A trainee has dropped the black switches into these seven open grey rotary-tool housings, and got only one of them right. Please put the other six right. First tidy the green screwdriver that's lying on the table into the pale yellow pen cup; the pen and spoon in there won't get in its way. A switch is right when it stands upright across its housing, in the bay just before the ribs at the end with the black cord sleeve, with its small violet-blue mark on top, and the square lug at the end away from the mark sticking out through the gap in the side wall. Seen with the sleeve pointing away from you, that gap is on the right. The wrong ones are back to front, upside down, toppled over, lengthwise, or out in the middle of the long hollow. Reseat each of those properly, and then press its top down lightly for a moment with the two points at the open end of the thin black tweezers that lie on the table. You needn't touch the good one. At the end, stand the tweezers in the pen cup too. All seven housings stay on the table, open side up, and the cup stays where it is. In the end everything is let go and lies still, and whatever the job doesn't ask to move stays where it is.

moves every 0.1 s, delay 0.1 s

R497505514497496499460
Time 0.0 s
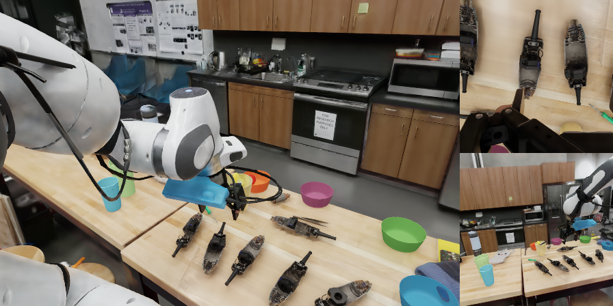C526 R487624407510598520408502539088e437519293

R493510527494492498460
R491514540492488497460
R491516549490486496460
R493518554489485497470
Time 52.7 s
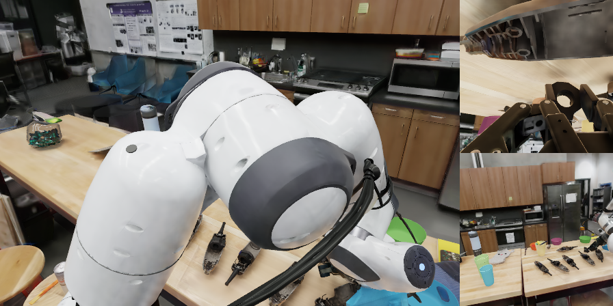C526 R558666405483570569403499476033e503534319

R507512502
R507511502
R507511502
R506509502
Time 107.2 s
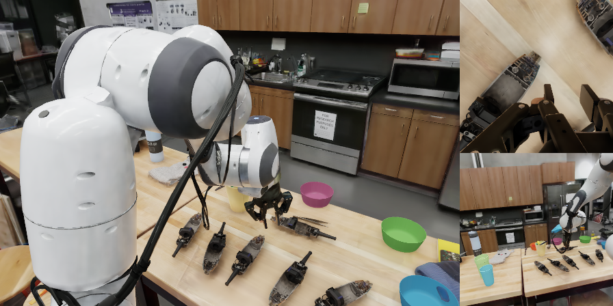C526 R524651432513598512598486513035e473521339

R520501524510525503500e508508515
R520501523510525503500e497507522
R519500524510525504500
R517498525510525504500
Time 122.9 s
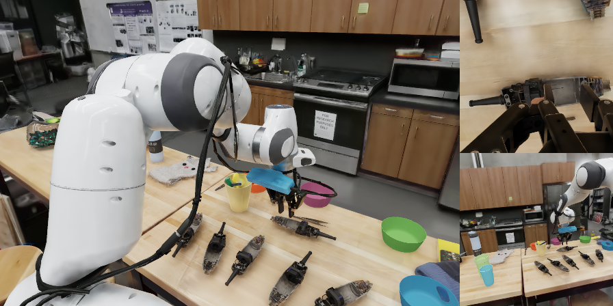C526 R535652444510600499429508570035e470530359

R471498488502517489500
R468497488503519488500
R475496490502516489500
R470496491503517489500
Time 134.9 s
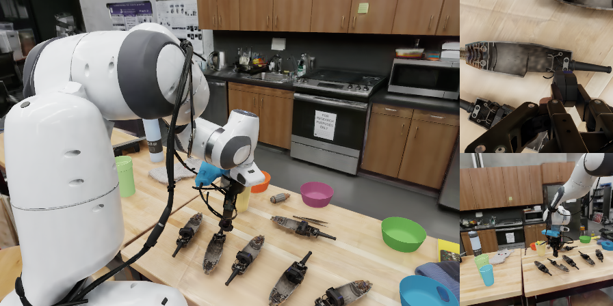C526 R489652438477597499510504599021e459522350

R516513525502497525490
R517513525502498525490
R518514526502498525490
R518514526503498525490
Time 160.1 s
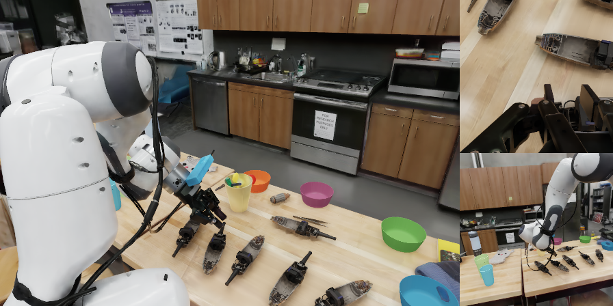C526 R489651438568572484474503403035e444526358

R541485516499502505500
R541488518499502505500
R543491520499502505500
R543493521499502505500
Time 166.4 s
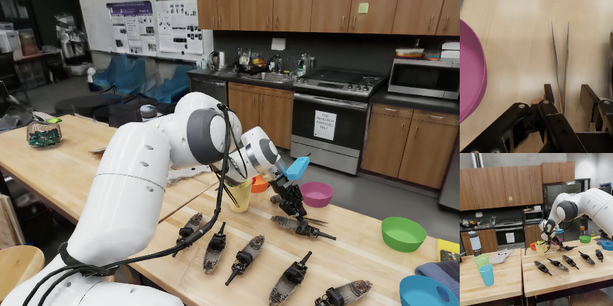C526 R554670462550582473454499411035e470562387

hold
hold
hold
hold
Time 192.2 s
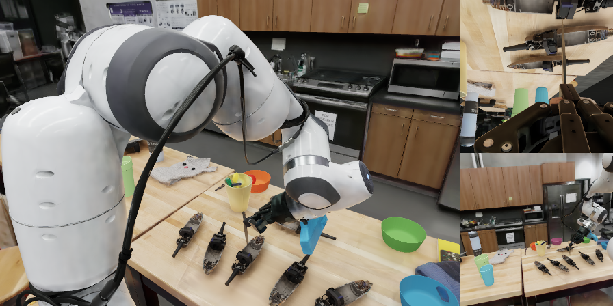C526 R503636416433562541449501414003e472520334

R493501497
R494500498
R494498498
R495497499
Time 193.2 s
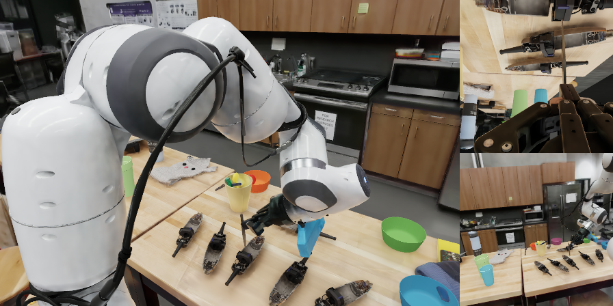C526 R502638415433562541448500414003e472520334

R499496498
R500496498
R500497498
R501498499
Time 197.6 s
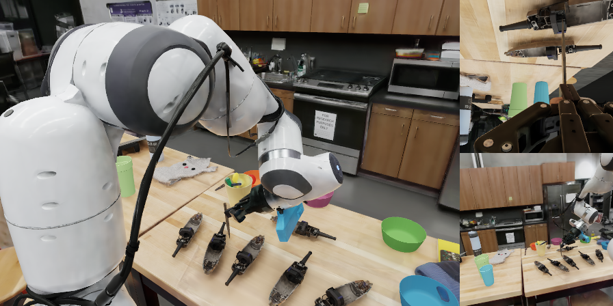C526 R490635426432561540451502413003e469519335

R477492507498503500498
R478492506497503499498
R480491505497503499498
R483491503497503499498
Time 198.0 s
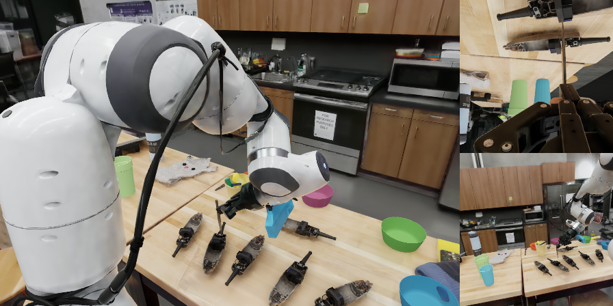C526 R484635430431561540451502413003e467519336

R488493500497503499498
R492496497497503499498
R495499495498503499498
R495501495498503500498
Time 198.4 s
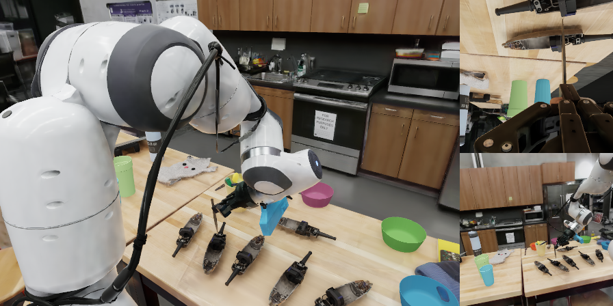C526 R481636432432561540451502413003e466519337

R495502495498503500498
R495501496498502500498
R496499497
R496498498
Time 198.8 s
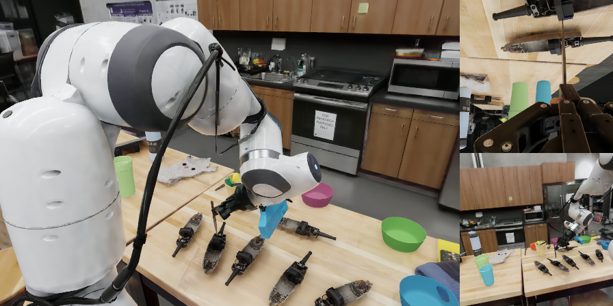C526 R481638431432561540449501414003e467519337

R497497498
R497496498
R497496498
R497496498
R497496497
R498496497
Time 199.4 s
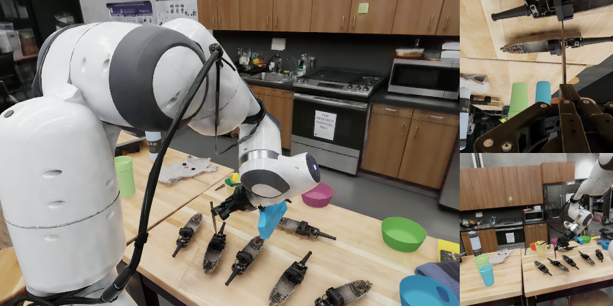C526 R480638432432561540449501414003e466519337

R499496497
R500496498
R500497498
hold
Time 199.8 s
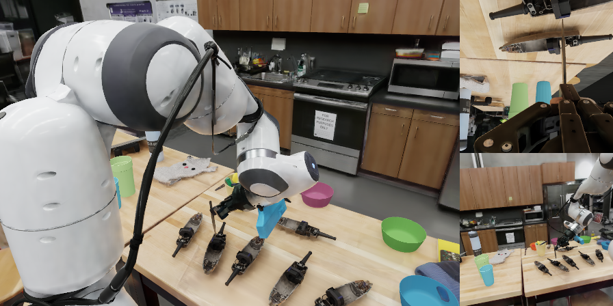C526 R480637431433562540449500414003e465518336

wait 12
R501503502
R501505502
R501507502
R501509502
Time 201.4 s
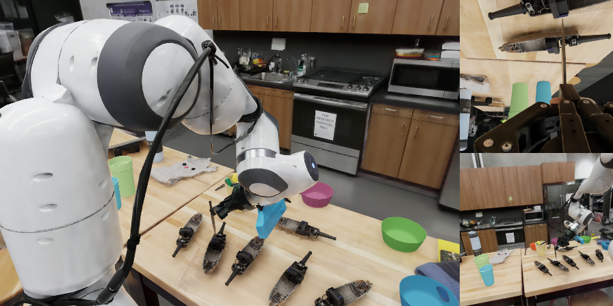C526 R480637431433562540448500414003e465518335

R501510502
R501510503
R502510503
R502509503
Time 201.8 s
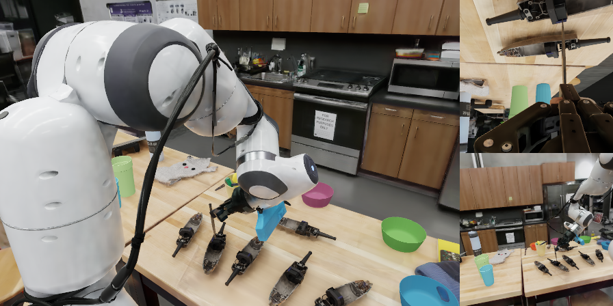C526 R480639430433562540448498415003e466519336

R502507503
R502505503
R502505503
R502505503
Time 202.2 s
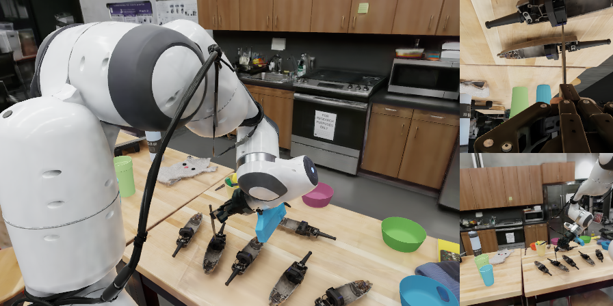C526 R480640430433562540448498415003e466519337

R502505503
R502505502
R501505502
R501505501
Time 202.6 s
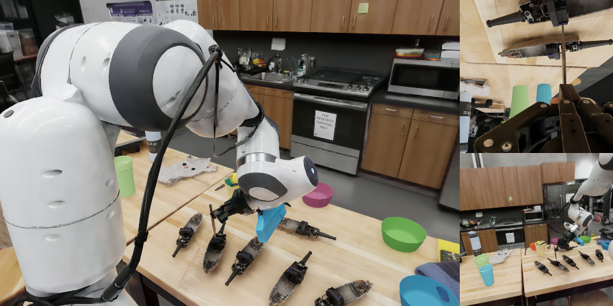C526 R480640431433562541448500415003e466519337

R501505501
R501505500
R501505500
R501498500
R501492499
R491484505
R481476510
R468475516
R459476519
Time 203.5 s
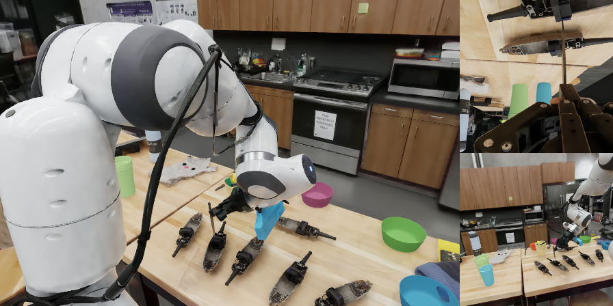C526 R478639433432561541449501414003e466519337

R456479520
R466483513498502499498
R470487509498503499498
R474489506498503500498
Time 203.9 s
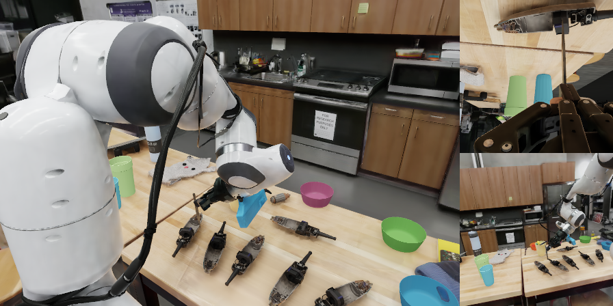C526 R467636440432561540451502413003e462518338

R475490505498503500498
R476490504498503500498
R479491503498503500498
R483491501498503500498
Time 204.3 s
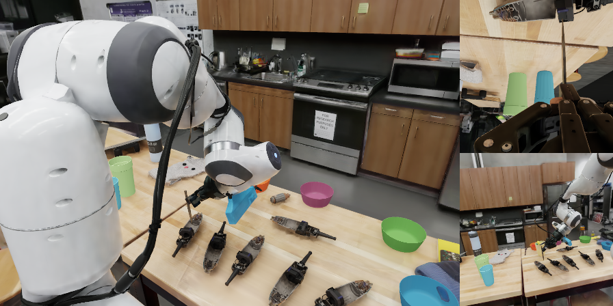C526 R460635444432561541450502413003e461518338

R489494498497502500498
R493496496497502500498
R495499495498503500498
R496502496498503500498
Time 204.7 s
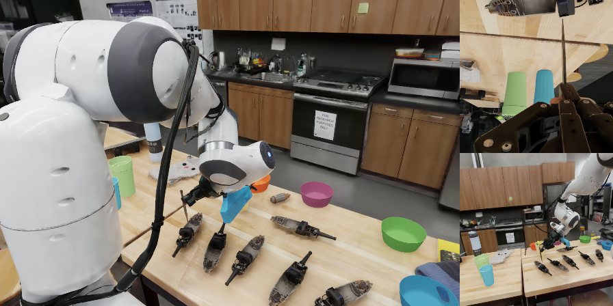C526 R457636445432561541450502413003e460518339

R495503496
R495502497
R495499497
R496497498
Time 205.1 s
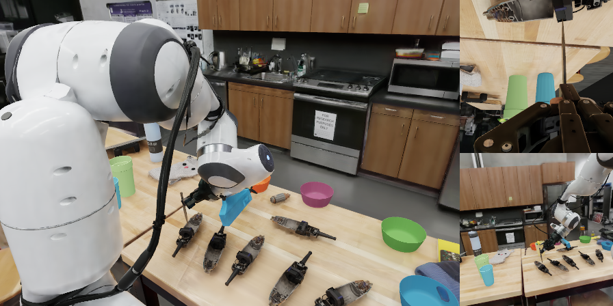C526 R457638445433562541448501414003e460518339

R496495498
R496495498
R496495498
R497495497
R499495497
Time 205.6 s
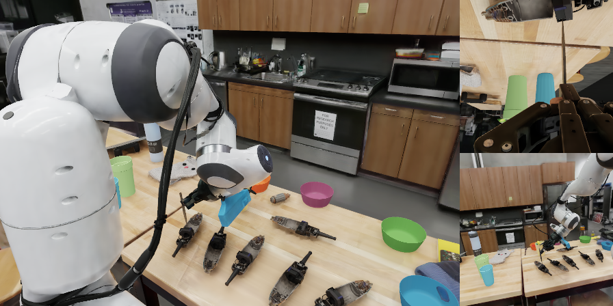C526 R456638445433562541448501414003e460519339

R500495496
R501495497
R501496497
R501497498
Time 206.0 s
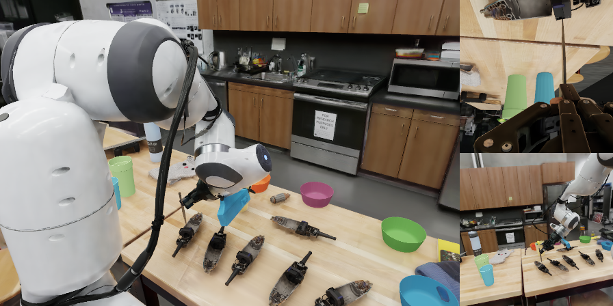C526 R456637444433562541448501414003e460518339

hold
hold
hold
hold
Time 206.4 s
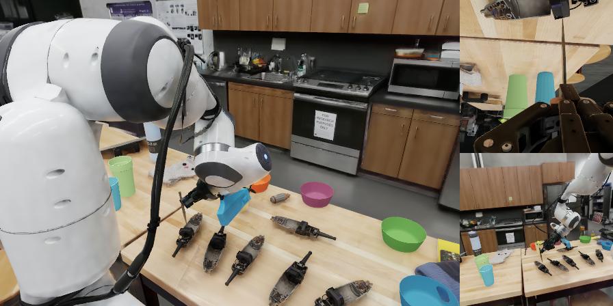C526 R456636444434562541448501415003e459518338

hold
R500503501
R500505501
R500507501
R500509502
R500511502
R501512503
R501513504
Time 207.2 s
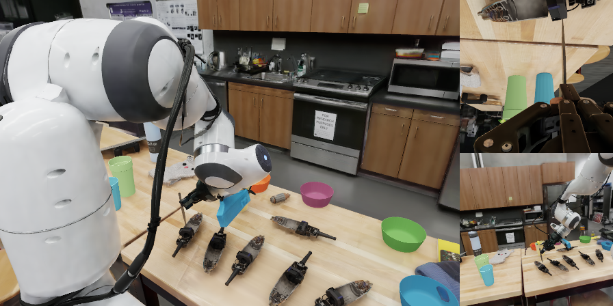C526 R456637443433562541447500415003e459518338

R501514504
R501512505
R501510505
R501507505
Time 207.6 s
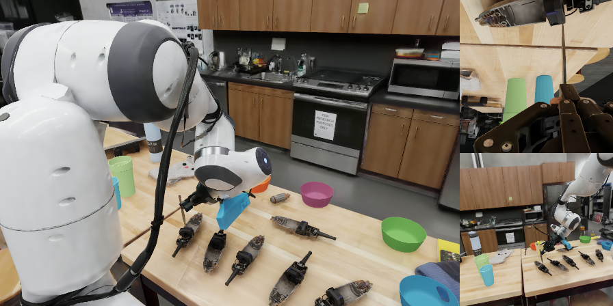C526 R456639443433562541447498415003e460518339

R502506505
R502506505
R501506505
R501504505
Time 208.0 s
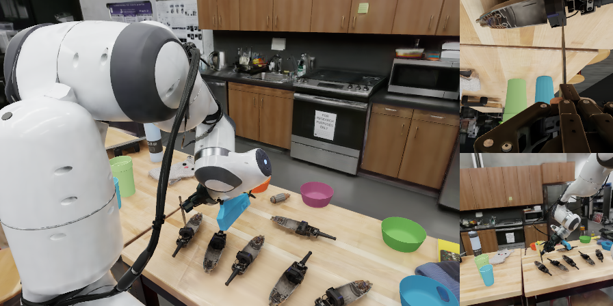C526 R456640443433562541447499415003e460518339

R501504504
R501504503
R500504502
R500504501
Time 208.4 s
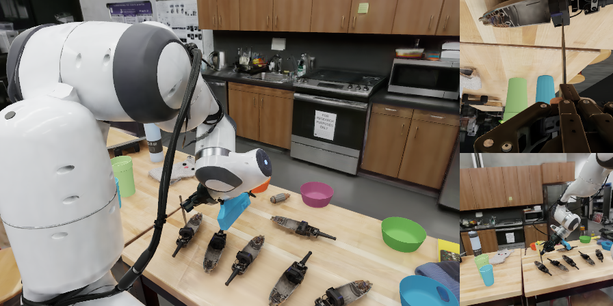C526 R456640444433562542447500415003e461519340

R500504501
R500504500
R500498500
R500492500
R505481505499498499498
R510469509
R522460520498495499498
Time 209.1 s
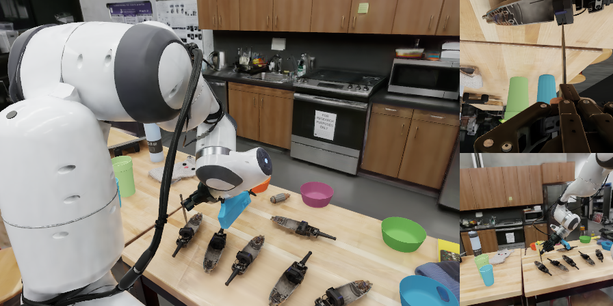C526 R457639446434562542448502415003e461519340

R533454527497493499498
R542452533496492499498
R547456537496492500498
R548461538495492501498
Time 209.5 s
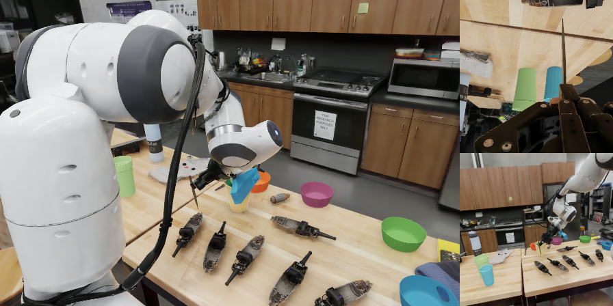C526 R466626455434564539453505412003e463520341

R548464539494491501498
R544469536494491501498
R540472532494492501498
R536475529494493500498
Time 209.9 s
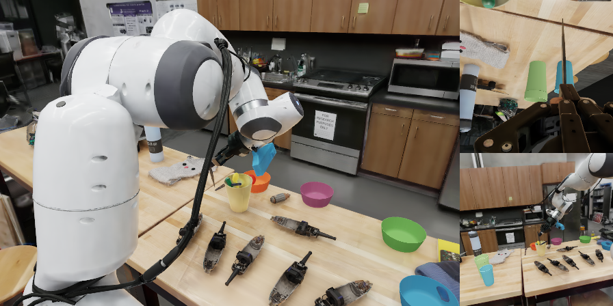C526 R479615467432565534460506409003e471524349

R536481527493493500498
R537487528493493500498
R538491528493493500498
R537507525494493500498
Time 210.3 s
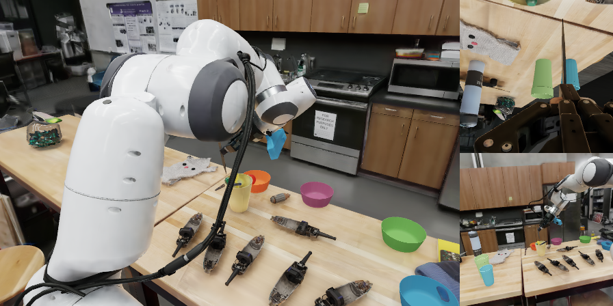C526 R489610476430565529466505406003e478532357

R534520522494494499498
R528525517493495499498
R518532509493496499498
R511536503494497499498
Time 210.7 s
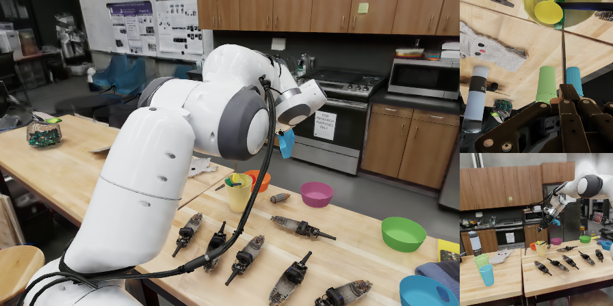C526 R497617484429565526470505405003e486543366

R505527498494498499498
R503529496496498498498
R503531496497498497498
R503526497497498497498
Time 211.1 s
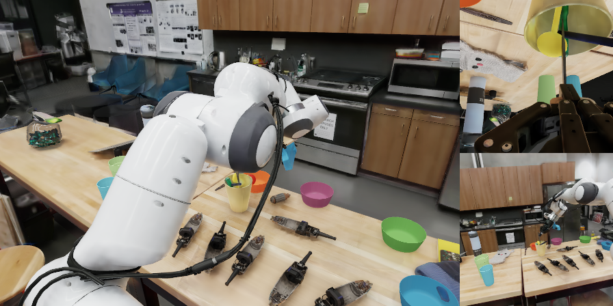C526 R499628485427564524470502404003e489550370

R503527496497498497498
R503525496497498496498
R503522496498498496498
R503519496498499496498
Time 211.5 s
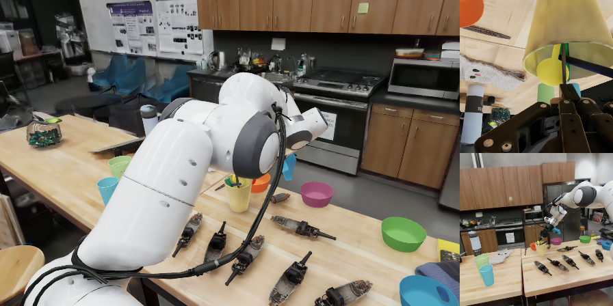C526 R499637485427564523471501404003e491554372

R503511496498499496498
R502508495497499496498
R502506495497498496498
R502506495497498496498
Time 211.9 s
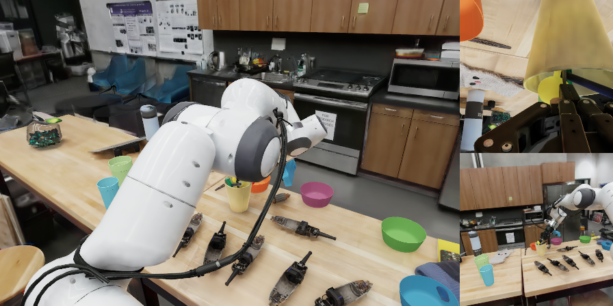C526 R499642485427564523471501404003e491556373

R502507495497498496498
R502508495498499496498
R503509495498499496498
R503507494498499497498e501500499
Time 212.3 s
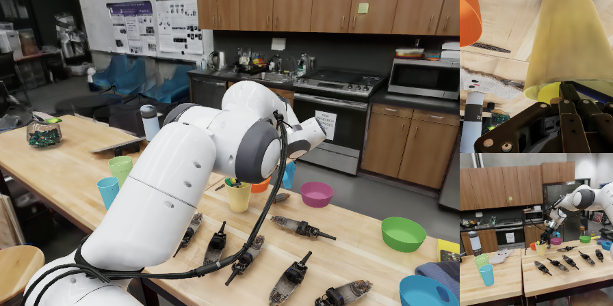C526 R499645486427564523471501404003e492557374

R502503494497498497498
R501500494497498497498
R502497494498498497498
R503496495498499497498
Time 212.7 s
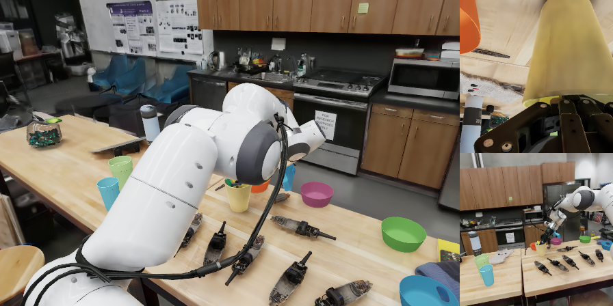C526 R499647485427565523471501404003e492558374

R503496494498499497498
R502495495498499498498
R501494496
R500494497
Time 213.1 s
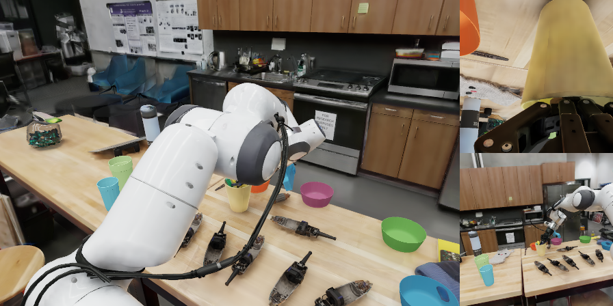C526 R499647485428566522473502404003e492558374

R499495497
R499497497
R498499497
R498500497
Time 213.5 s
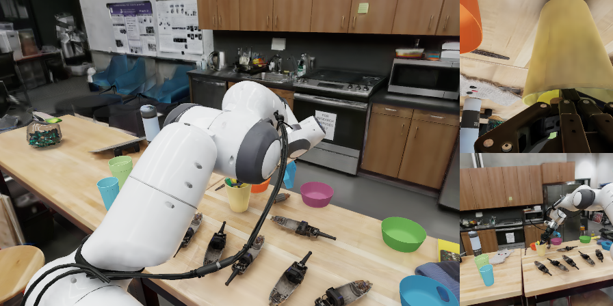C526 R500646485429567521472501404003e492557374

R498501497
R498501497
R498501498
R499501498
